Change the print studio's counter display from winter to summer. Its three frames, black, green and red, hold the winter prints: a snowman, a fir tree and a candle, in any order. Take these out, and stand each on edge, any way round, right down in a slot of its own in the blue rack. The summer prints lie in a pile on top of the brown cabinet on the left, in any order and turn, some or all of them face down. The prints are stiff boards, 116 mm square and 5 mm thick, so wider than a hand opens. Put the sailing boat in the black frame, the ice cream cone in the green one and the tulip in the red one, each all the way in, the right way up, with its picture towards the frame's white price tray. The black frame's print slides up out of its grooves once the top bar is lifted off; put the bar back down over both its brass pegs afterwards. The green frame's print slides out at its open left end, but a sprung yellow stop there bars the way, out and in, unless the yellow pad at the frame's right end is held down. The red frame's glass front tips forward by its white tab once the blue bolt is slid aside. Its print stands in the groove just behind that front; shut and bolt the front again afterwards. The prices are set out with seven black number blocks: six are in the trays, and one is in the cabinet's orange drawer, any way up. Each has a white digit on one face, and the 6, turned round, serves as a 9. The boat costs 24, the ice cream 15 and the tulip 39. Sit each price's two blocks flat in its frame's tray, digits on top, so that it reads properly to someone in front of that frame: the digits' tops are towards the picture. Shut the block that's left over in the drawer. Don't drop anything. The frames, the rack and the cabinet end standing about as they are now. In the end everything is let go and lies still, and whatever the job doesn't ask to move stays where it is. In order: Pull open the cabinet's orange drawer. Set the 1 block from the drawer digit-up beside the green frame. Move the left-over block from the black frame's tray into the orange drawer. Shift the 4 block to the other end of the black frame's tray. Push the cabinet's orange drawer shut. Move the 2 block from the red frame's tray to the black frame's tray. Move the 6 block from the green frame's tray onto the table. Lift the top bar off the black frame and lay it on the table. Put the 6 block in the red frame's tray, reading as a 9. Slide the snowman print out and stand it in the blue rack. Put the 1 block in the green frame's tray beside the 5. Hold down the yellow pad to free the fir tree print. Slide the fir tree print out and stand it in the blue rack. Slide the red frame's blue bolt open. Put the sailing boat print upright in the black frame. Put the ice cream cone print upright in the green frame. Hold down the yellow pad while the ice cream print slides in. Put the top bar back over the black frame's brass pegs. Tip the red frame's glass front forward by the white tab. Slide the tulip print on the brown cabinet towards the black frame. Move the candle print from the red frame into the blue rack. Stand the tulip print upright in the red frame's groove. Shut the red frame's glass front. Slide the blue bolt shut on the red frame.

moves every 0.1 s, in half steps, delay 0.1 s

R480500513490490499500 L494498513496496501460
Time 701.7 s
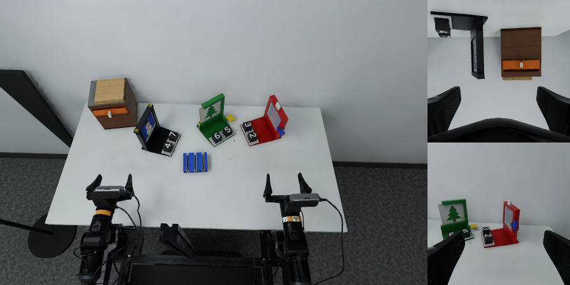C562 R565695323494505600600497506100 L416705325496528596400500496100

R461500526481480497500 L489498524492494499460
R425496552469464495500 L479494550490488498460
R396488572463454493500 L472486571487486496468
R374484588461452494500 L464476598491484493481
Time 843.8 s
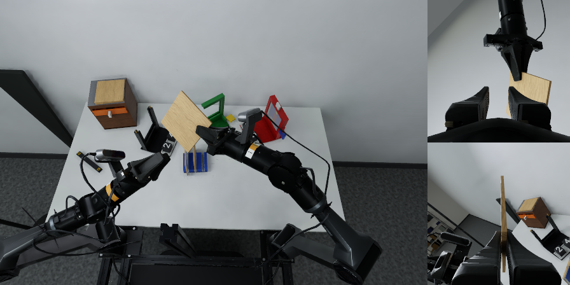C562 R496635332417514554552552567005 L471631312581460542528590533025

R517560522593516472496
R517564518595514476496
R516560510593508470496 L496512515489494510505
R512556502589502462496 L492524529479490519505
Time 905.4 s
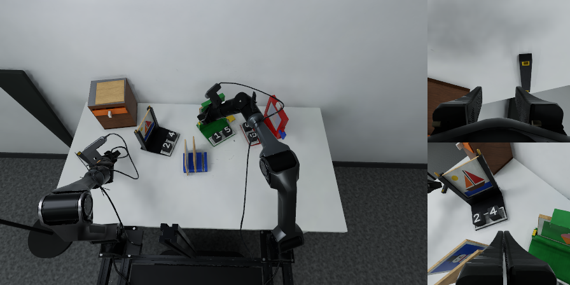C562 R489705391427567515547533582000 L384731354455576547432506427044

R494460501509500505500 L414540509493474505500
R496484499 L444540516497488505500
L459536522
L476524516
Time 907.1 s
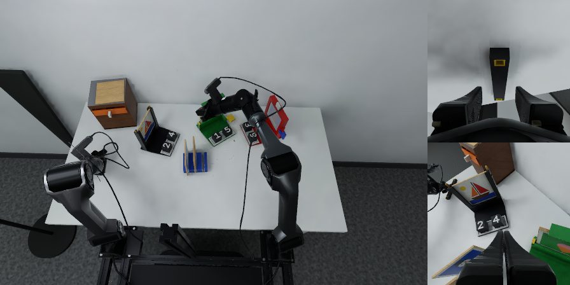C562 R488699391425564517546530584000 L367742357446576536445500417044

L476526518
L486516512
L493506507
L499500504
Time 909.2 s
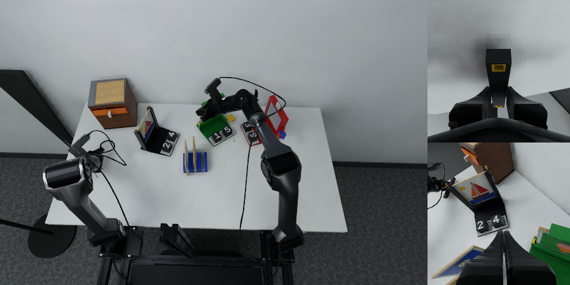C562 R488699391425564518546530584000 L365740359447577536444500417020

L533414517514524498490
L557392530524542496490
L589378541531558491490
L612380544532566487490
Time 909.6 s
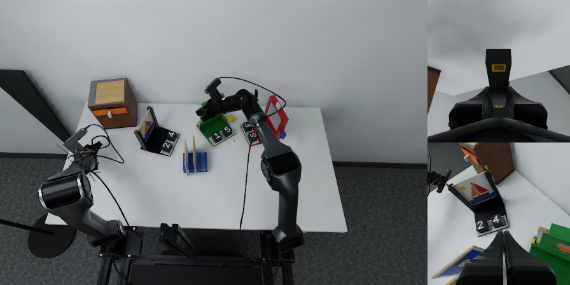C562 R488699391425564518546530584000 L371723362455572553432511427020

L626386548530572487490
L633390549527572488490
L638392556516578498490
L641392562509582507490
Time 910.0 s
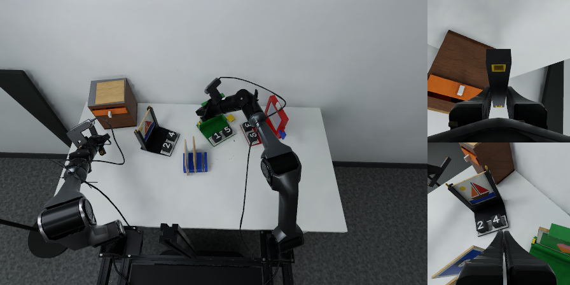C562 R488699391425564518546530584000 L390706371484564575411524461020

L647402563497582519490
L653412560488582526490
L651438560480572531490
L644468559475564534490
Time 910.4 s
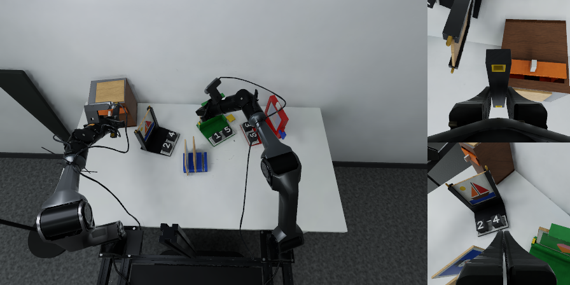C562 R488699391425564518546530584000 L412691381509565575401513501020

L614510544478544526490
L583540530482528517490
L544554514489514508490
L521552507494506503490
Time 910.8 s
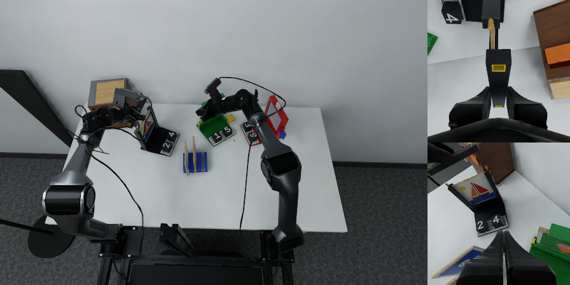C562 R488699391425564518546530584000 L430693389518575564403501526020

L507530503
L504514501
L506504499
L506500497
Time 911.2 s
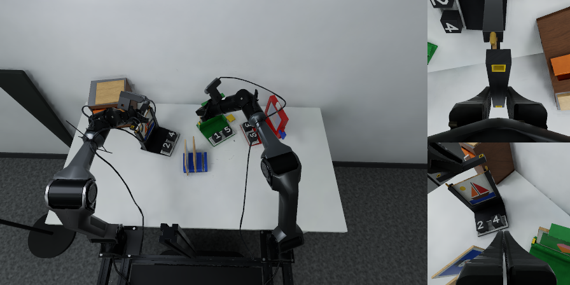C562 R488699391425564518546530584000 L431698390517576562404500527020

L506500497
L506500497
L506500497
L504500499
hold
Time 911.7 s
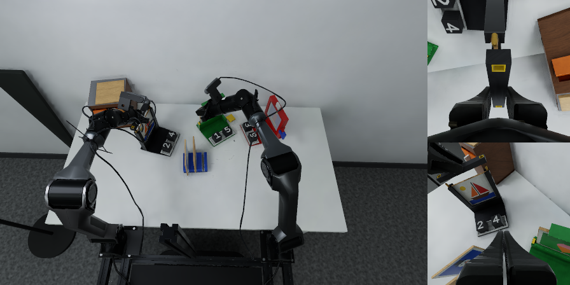C562 R488699391425564518546530584000 L431699390518576562404501527020

hold
hold
L504504497
L506508497500498498490
L504506497500500500490
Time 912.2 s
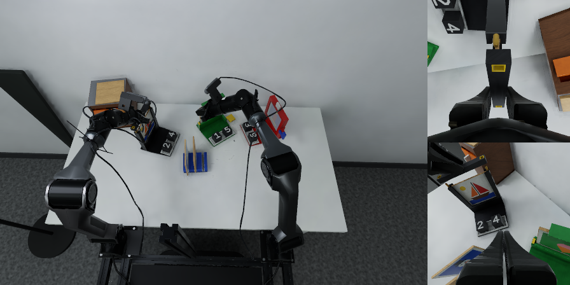C562 R488699391425564518546530584000 L432699390518576562404501527020

hold
hold
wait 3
L500508500
L500520500
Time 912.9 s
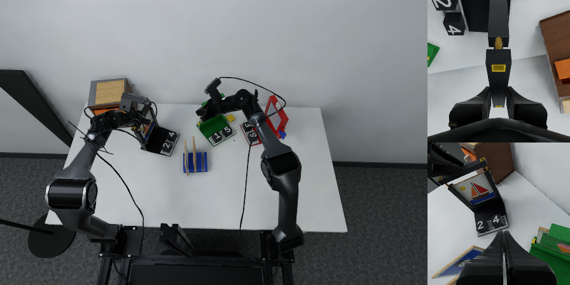C562 R488699391425564518546530584000 L432700389518576562404501527020

L500526500
L502528502
L502520502
L500516502
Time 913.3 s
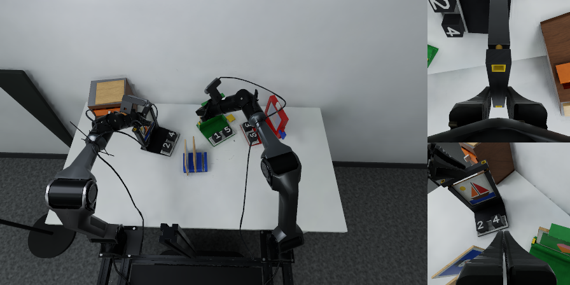C562 R488699391425564518546530584000 L432703389518575563404500527020

L500512500
L500510500
L500510500
L500508500
L500508500
